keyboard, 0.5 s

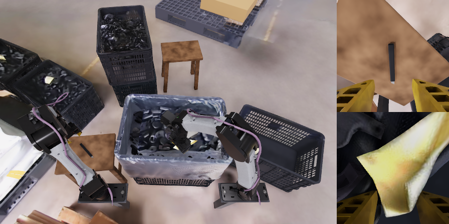R 53 906 355, -2 100 -7, 66 -4 -75, 45. L -511 951 420, 6 100 -1, 68 -4 73, 45. Camera 1464, 0 85 52, 100 0 0

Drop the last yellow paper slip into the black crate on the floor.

R> d25 r59 w14 x6
